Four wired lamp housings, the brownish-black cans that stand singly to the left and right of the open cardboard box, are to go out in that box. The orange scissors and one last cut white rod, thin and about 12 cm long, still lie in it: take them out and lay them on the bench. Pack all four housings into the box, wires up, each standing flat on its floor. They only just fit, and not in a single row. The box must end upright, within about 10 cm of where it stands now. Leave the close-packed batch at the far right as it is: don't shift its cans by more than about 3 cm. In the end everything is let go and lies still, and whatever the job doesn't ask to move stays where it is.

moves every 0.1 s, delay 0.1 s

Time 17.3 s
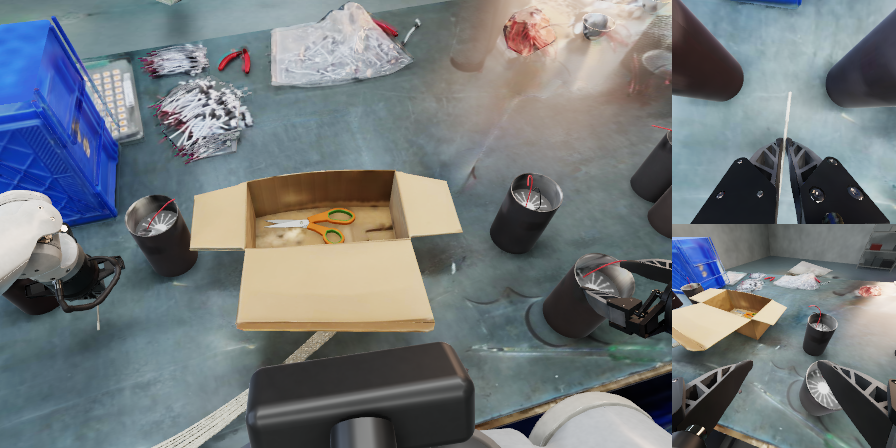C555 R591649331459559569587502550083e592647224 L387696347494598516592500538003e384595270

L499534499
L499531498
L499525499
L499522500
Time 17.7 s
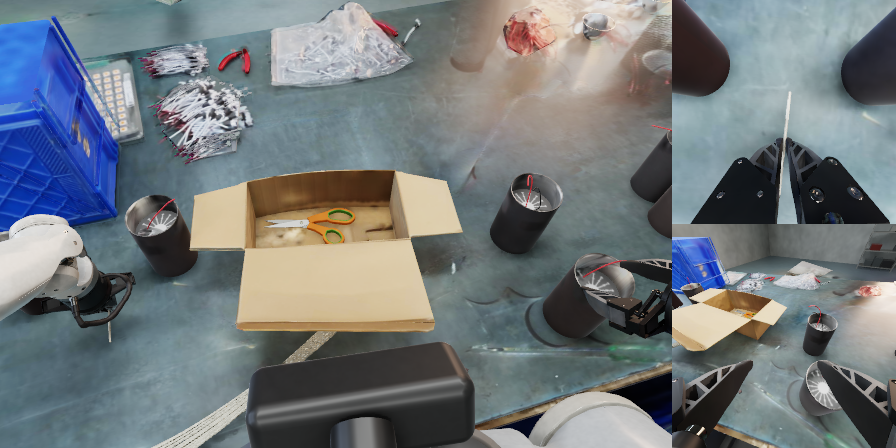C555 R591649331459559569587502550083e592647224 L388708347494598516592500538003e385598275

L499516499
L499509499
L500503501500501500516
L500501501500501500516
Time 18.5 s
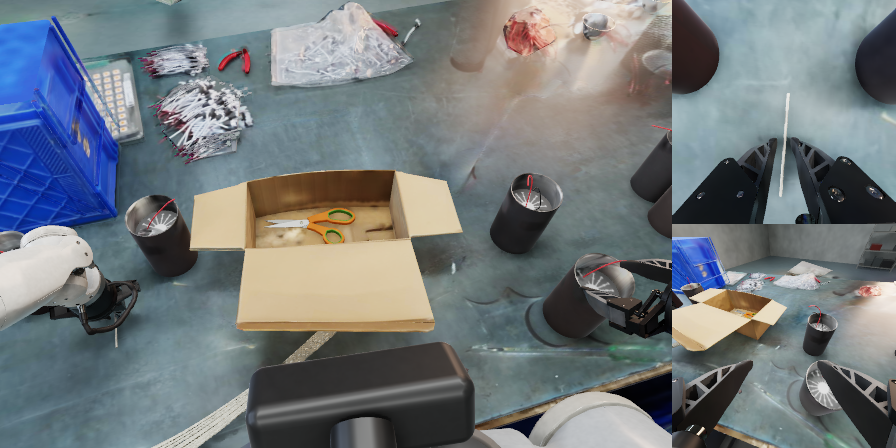C555 R591649331459559569587502550083e592647224 L387713347493598516592501538018e386599277

hold
L500491501
L500482501
L501471505500501500540
L502466508500501501540
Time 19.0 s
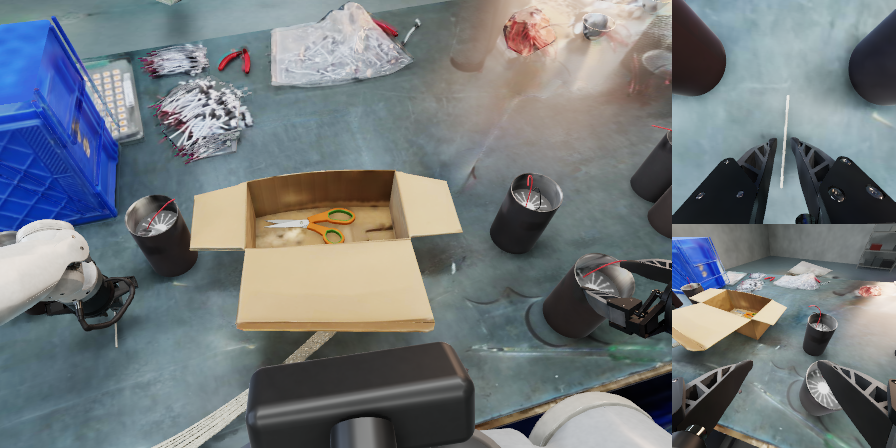C555 R591649331459559569587502550083e592647224 L387707347492599515593502537031e386597275

L503457514501502502540
L504452516501502503522
L505449519501502504510
L505449519501503504500
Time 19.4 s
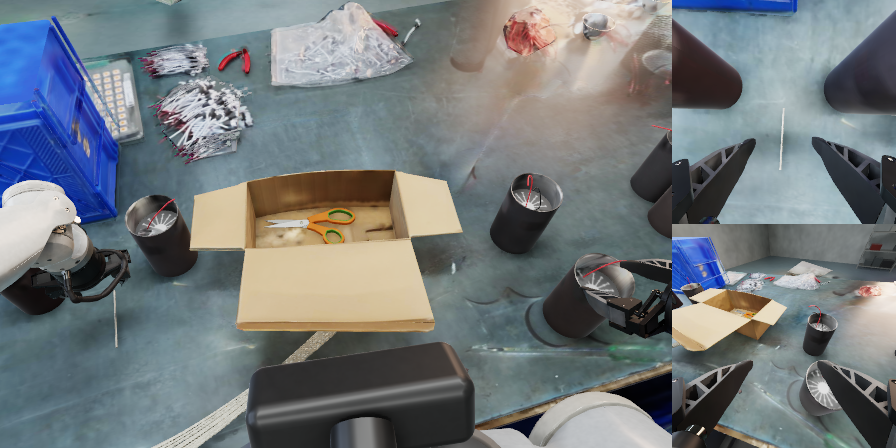C555 R591649331459559569587502550083e592647224 L388688353488598515593506535072e386591274

L504450519501503503500
L504452517501503503500
L502463514501502503500e509479506
L501473511e509482506
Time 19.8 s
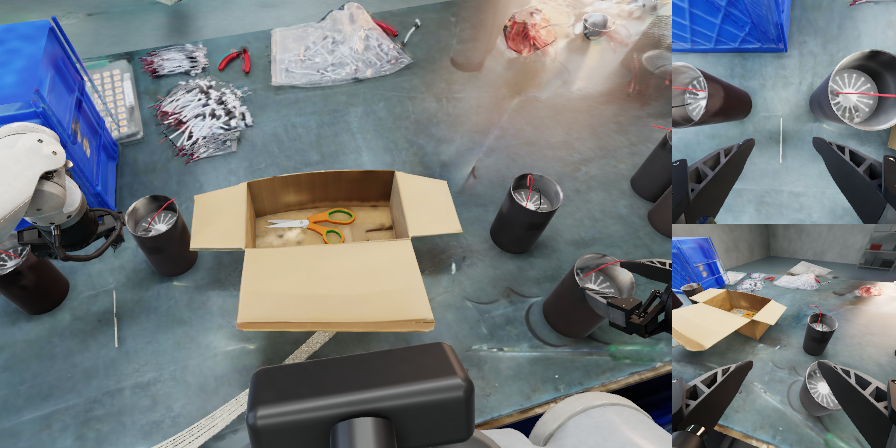C555 R591649331459559569587502550083e592647224 L390670359485597517594509532072e388584276

L499487504
L498496502
L499500499
hold
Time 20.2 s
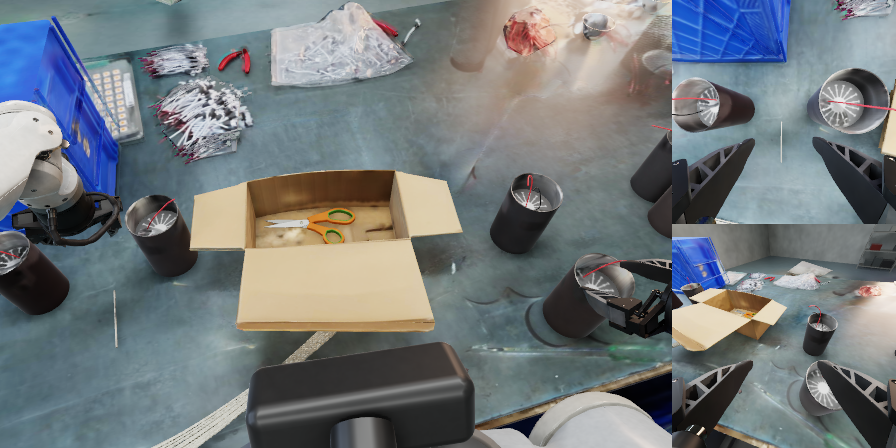C555 R591649331459559569587502550083e592647225 L390666360484597517594510532072e390581277

hold
R498500502500499500500e502500502
R494500507500496500500e507498506
R488501513501491500500e514496512
R481502519501487500500e520494519
R476504523500483500500e525491525
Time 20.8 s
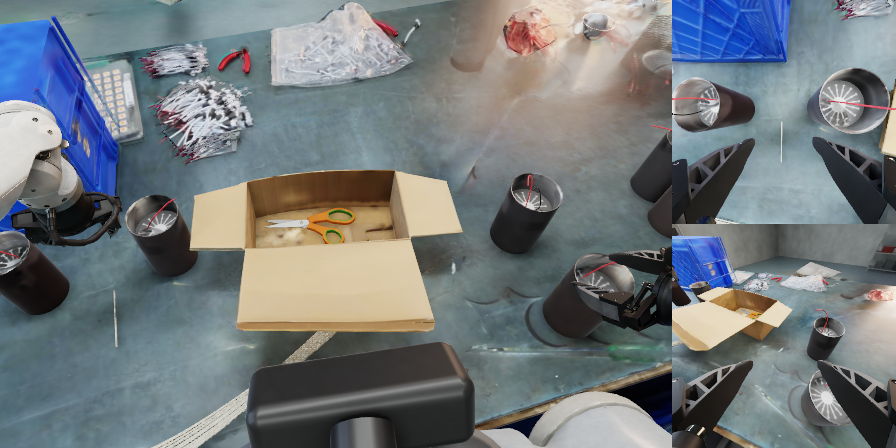C555 R587649336451559564580501560083e597645229 L390666360484597517594510532072e390581277

R471506525500480499500e528487531
R469509525499479498500e529483535
R468512523498478497500e530477539
R470516521496478495500e529471542
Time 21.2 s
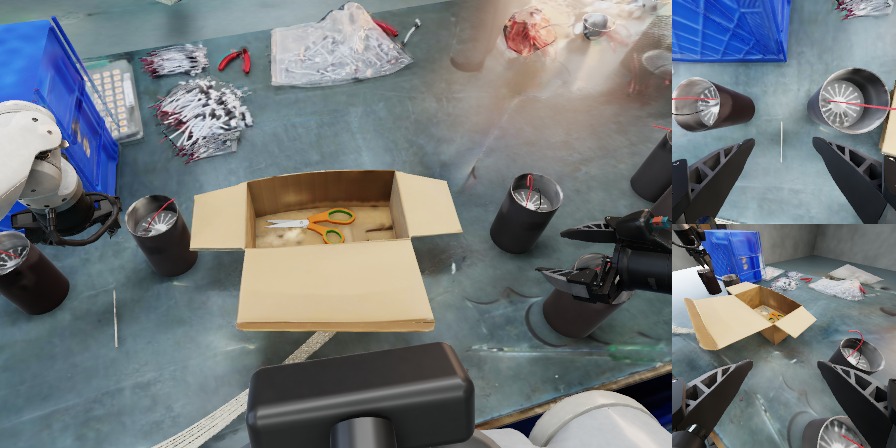C555 R574652346436561547559499581083e609638243 L390666360484597517594510532072e390581277

R475521518495479493500e527466545
R482524515494480492500e523460545
R492526512493482490500e518455544
R504526510492485487500e513451542
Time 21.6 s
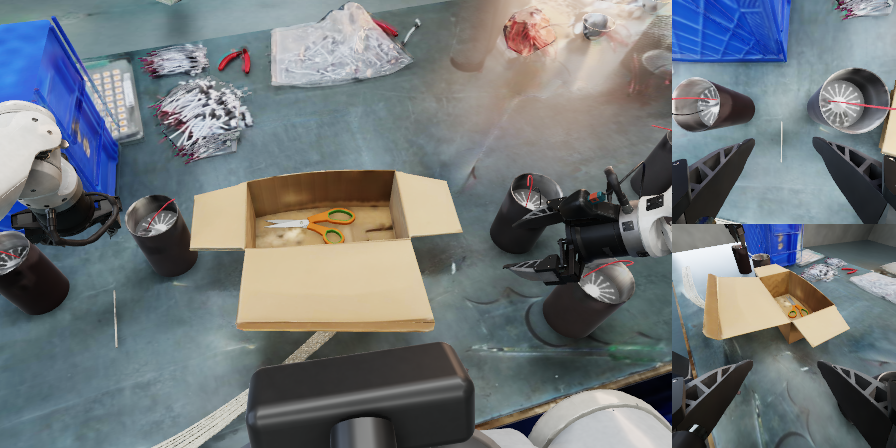C555 R566661352434572522532501595083e618622260 L390666360484597517594510532072e390581277

R517525509493488485500e508448539
R529521508494490484500e502446535
R540516507494493483500e497446530
R548510507494496483500e492448526
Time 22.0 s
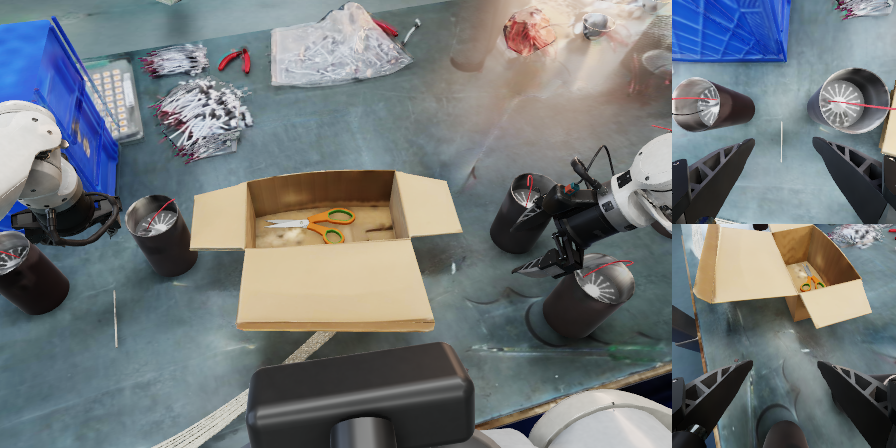C555 R575670355449586505517504598083e620601275 L390666360484597517594510532072e390581277

R556499508497499483500e489449520
R558491509499500483500e487453515
R556486507499501484500e486459511
R550482506500502486500e486466508
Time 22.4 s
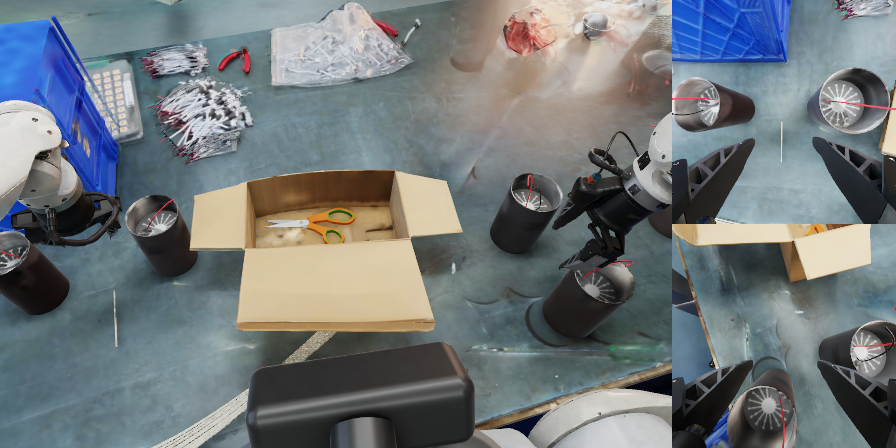C555 R597667358470595502516503599083e615582282 L390666360484597517594510532072e390581277

R542482505501502488500e488472505
R532484504501501491500e490480503
R519489502500501495500e494488502
R508495501e498495500
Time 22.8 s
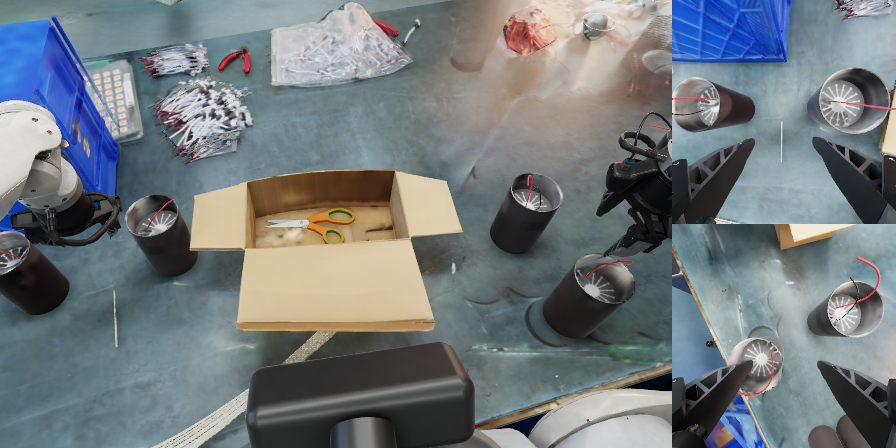C555 R610661360483598503518500598083e611574284 L390666360484597517594510532072e390581277

R502499500
hold
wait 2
L502499504500501501500e502499504
L507495514500503503500e508498513
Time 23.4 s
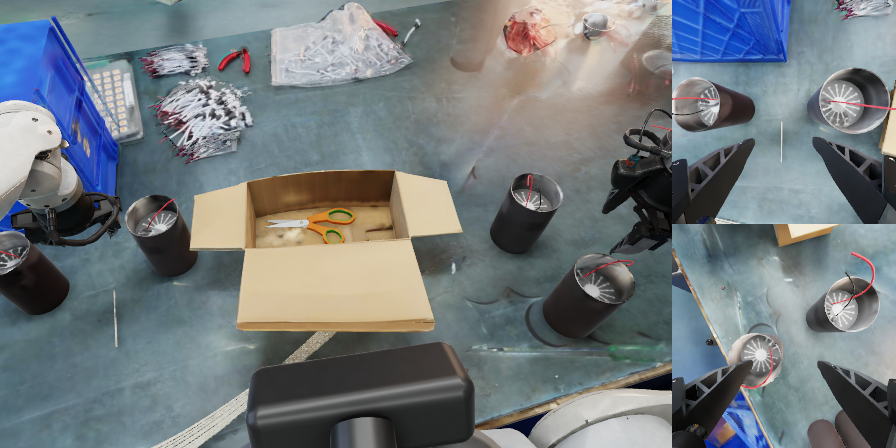C555 R611661360483598503519500598083e611573284 L390666361484597517594510532072e391580279

L517489529501505505500e516496525
L531486542502506506500e524497535
L548487549503508506500e532500543
L566491552503510504500e539505547
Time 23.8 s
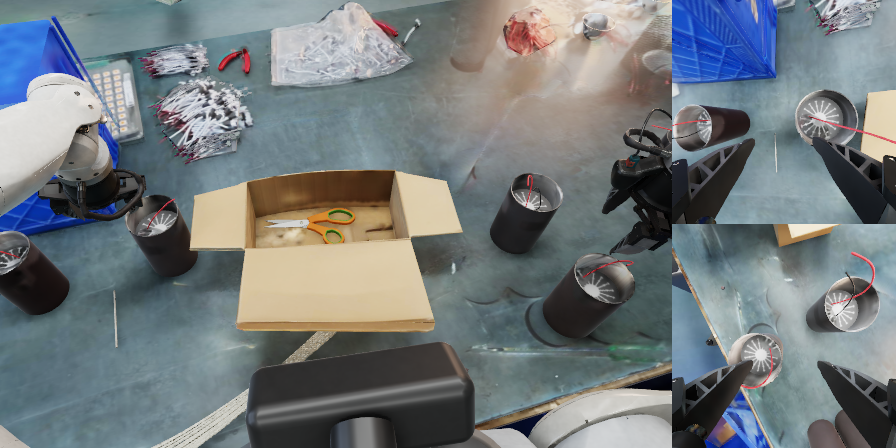C555 R611661360483598503519500598083e611573284 L403661376478595521596518523072e400581291

L583498549502511501500e547512548
L599506542500511498500e553519547
L610513531499511495500e557524542
L614518518498511493500e558527534
